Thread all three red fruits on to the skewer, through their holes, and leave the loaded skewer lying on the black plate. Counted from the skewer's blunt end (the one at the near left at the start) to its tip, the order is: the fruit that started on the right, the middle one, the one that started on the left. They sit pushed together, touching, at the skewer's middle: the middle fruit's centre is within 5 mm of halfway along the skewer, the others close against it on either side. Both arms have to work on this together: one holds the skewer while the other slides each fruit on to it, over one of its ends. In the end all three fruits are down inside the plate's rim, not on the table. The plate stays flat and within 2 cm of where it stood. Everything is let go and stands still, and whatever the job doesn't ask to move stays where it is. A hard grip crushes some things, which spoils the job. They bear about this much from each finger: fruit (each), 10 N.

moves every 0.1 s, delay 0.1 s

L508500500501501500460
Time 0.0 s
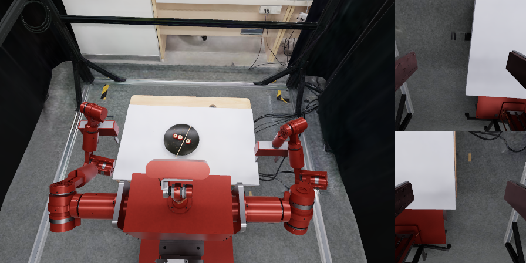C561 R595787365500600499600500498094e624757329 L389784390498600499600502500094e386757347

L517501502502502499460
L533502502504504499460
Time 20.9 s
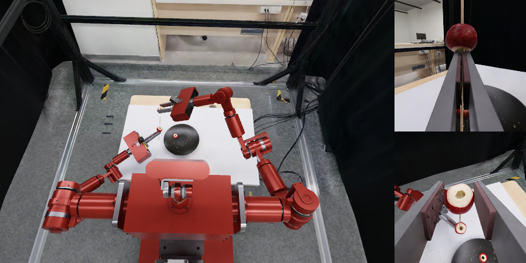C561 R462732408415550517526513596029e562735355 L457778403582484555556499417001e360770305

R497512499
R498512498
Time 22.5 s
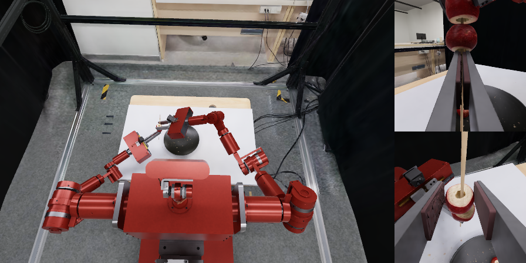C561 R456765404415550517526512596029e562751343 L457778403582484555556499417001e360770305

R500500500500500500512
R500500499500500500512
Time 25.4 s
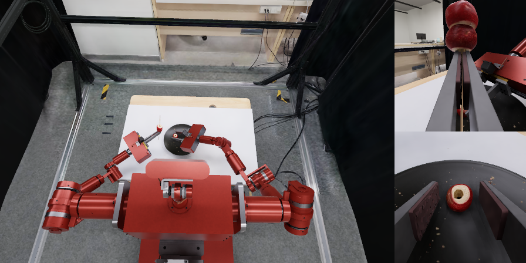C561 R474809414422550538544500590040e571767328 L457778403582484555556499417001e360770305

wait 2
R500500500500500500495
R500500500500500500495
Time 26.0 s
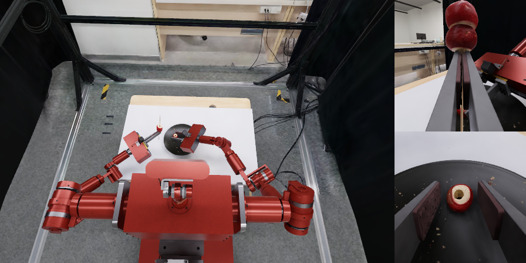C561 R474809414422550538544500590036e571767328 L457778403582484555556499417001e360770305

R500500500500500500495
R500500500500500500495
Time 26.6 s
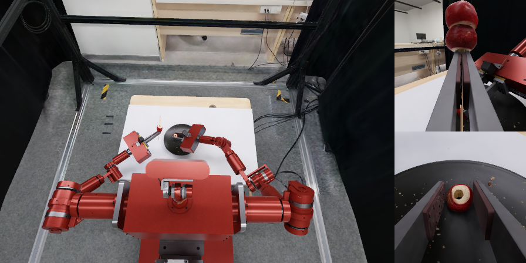C561 R474809414422550538544500590027e571767328 L457778403582484555556499417001e360770305

hold
hold
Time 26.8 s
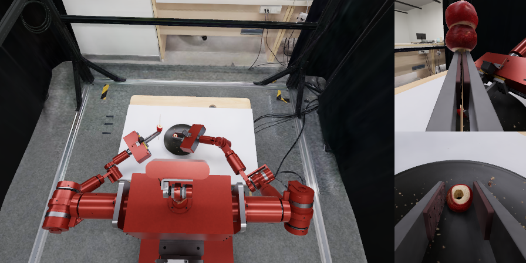C561 R474809414422550538544500590027e571767328 L457778403582484555556499417001e360770305

R500492500500500500508
R500483500
R500468499499499500500
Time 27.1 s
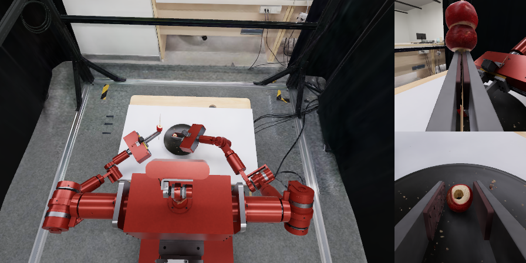C561 R473807414422549538544500590027e572767328 L457778403582484555556499417001e360770305

R499454498498499501500
R499441498497498501500
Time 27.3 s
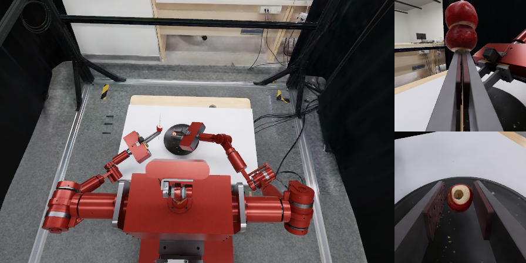C561 R473799413421550536543502590027e573766330 L457778403582484555556499417001e360770305

R499434497496496501500
R499431499497496502500
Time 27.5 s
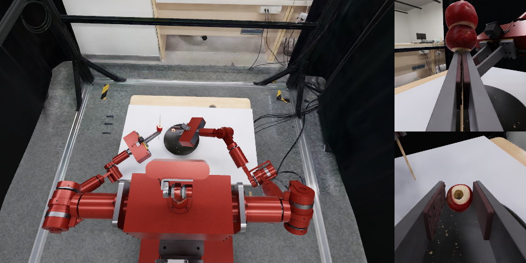C561 R472786412420550533541505591027e574763334 L457778403582484555556499417001e360770305

R499432498496496502500
R499431497495496502500e499468533
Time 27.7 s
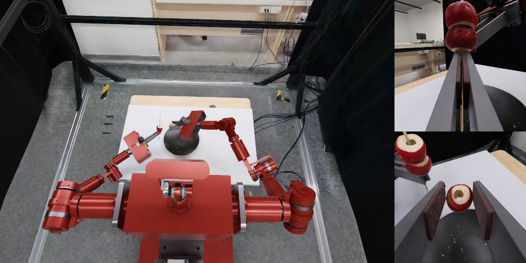C561 R472771411419550529538509592027e574758340 L457778403582484555556499417001e360770305

R499430497496496501500e496464532
R498430497496496501500
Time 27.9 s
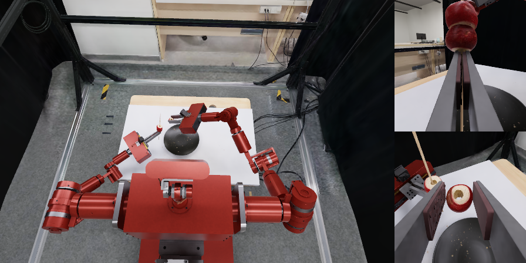C561 R472756411417550525536513593027e573751347 L457778403582484555556499417001e360770305

R498431497496496502500
R489448499497497502500
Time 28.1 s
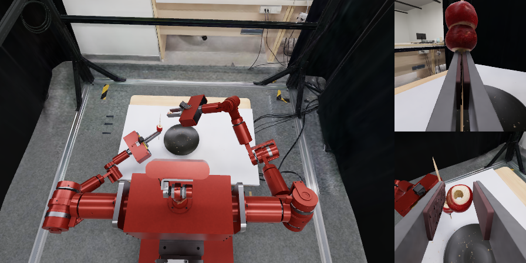C561 R472741410416550521533516593027e572743353 L457778403582484555556499417001e360770305

R479465500498498501500
R480488498
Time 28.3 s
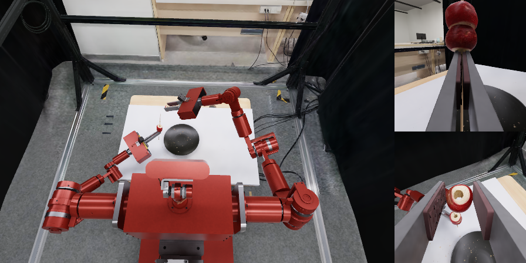C561 R469731410415549518531519593027e569736357 L457778403582484555556499417001e360770305

R484503496
R490509496
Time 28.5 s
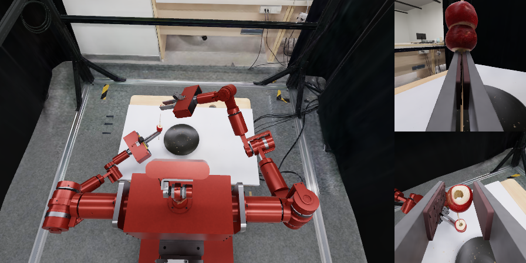C561 R465729410414549517530519594027e564733357 L457778403582484555556499417001e360770305

R493508496
R497505498
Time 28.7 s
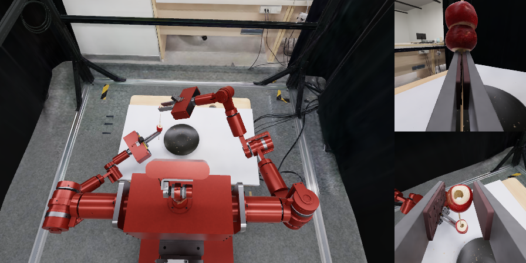C561 R463731409415549517530519593027e564734356 L457778403582484555556499417001e360770305

hold
hold
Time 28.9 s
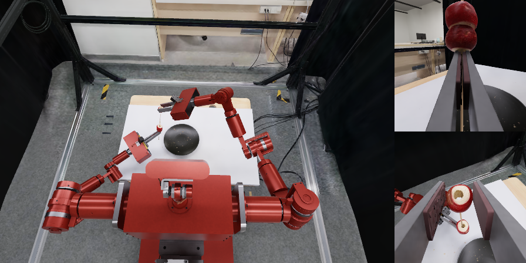C561 R463731409415549517530519593027e563735356 L457778403582484555556499417001e360770305

hold
R499505499
R498510498
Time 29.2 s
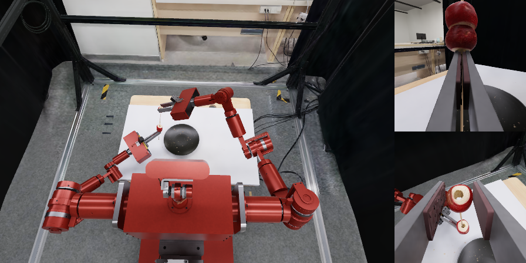C561 R463732409415549517530519593027e563735355 L457778403582484555556499417001e360770305

R498514498
R498515498
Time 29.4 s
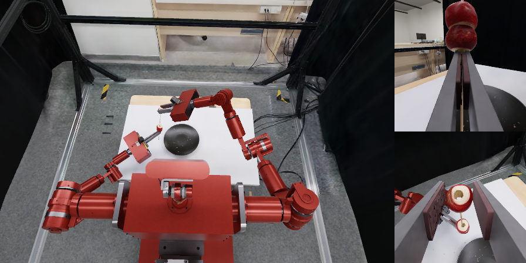C561 R462734408415549517530519593027e563737355 L457778403582484555556499417001e360770305

R496526497
R494537496
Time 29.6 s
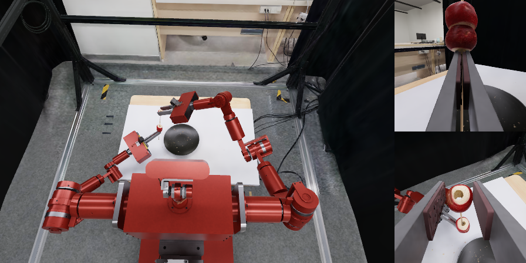C561 R461738408414549517530519593027e563740353 L457778403582484555556499417001e360770305

R494544495
R493546494
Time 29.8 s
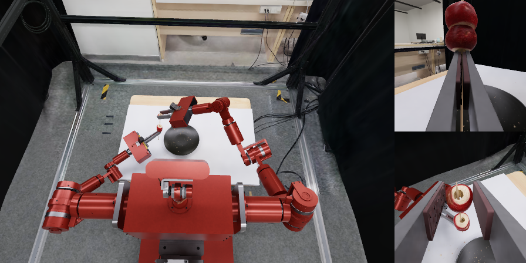C561 R460747407414549518530519594027e563744350 L457778403582484555556499417001e360770305

R495535495
R496522497
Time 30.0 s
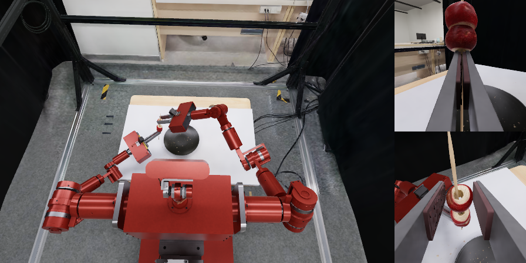C561 R459756406415549517530519593027e563748347 L457778403582484555556499417001e360770305

R498510499
R500502499
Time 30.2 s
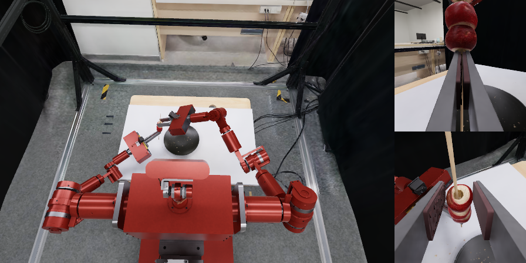C561 R458760406415549518530519593027e563750345 L457778403582484555556499417001e360770305

hold
hold
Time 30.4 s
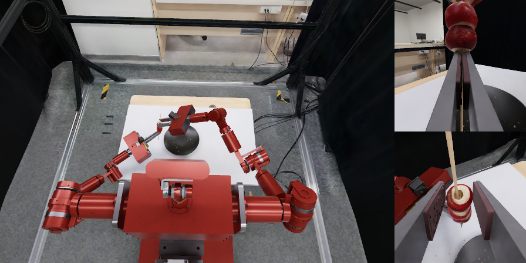C561 R458760406415549518530519593027e563750345 L457778403582484555556499417001e360770305

hold
R500500500500500500514
R500500500500500500514
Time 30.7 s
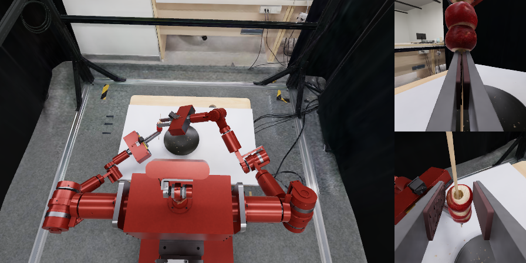C561 R458760406415549518530519593031e563750345 L457778403582484555556499417001e360770305

R500501500500500500505
hold
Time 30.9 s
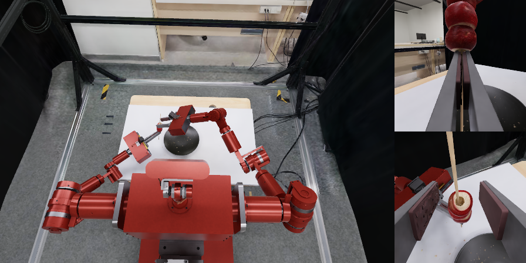C561 R458760406415549518530519593040e563750345 L457778403582484555556499417001e360770305

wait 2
R506500498
R513501496
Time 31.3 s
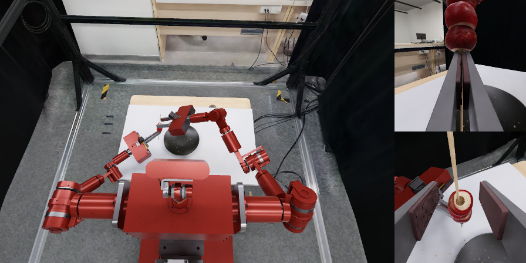C561 R458760405414549517530519594040e563751345 L457778403582484555556499417001e360770305

R527506493
R539508489500501500500
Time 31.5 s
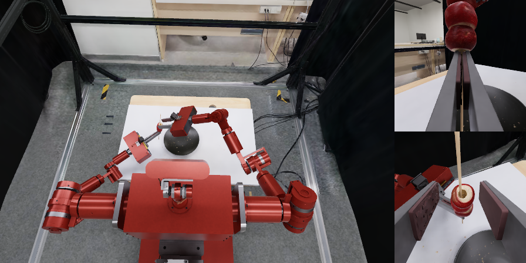C561 R462760403414549517529519594040e566753343 L457778403582484555556499417001e360770305

R549516486503506500500 L502503500498499503500
R554523483506510499500 L504505500495498506500
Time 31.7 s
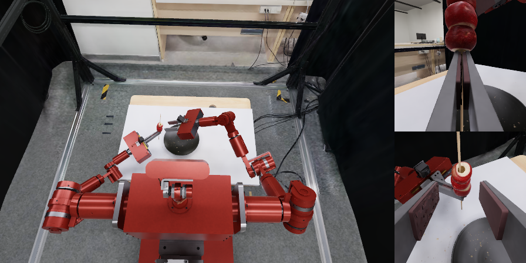C561 R471762401415548520531517593040e573759339 L457777403582485556556500417001e360770305

R557528481506511499500 L508510500489497511500
R557527481506510499500 L512516499485496516500
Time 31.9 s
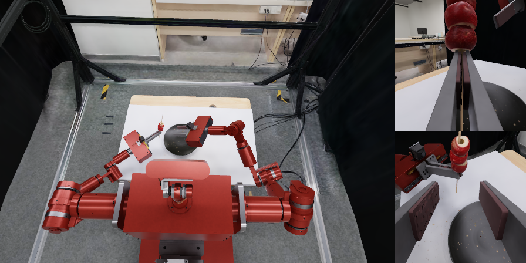C561 R483767396417548528538513591040e581767330 L459779404581493558558499418001e358770304

R557527481506510499500e548523447 L514516498483496519500
R557526481506511499500 L515519499482495521500
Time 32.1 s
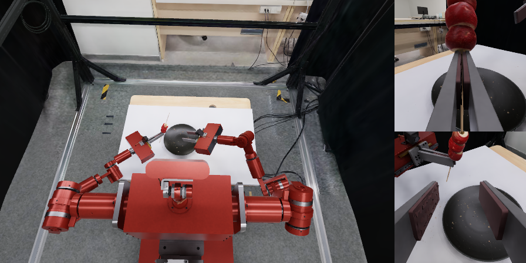C561 R495772392419546537545508589040e591773319 L462783403579512560560496420001e356768306

R550523483505510499500 L515517500482495521500
R541519485504508499500 L514518500481495521500
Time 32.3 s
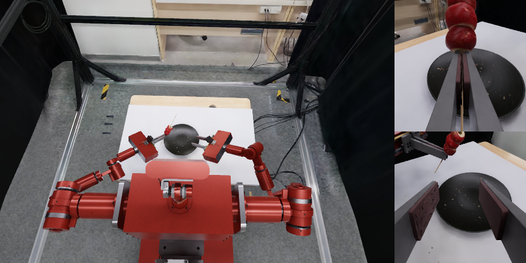C561 R506778388423545545553504585040e600776306 L465788402573534559564496423001e355766314

R528514489502505499500 L513518501482495521500
R518510493501503500500 L516515500482495520500
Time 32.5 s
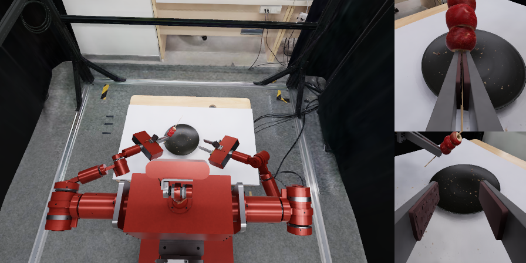C561 R514781385426544551557502582040e606777297 L468793402564553556568496427001e360763326

R508504497 L517514499482495520500e564500542
R502502499 L516514499482496520500e574500534
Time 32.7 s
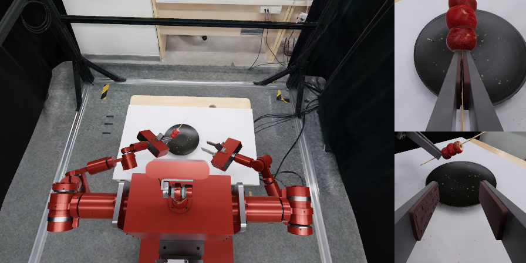C561 R517783384427543553559501581040e608777293 L471796402552570550571497430001e371761337

L515516498483496517500
L513516499486497515500
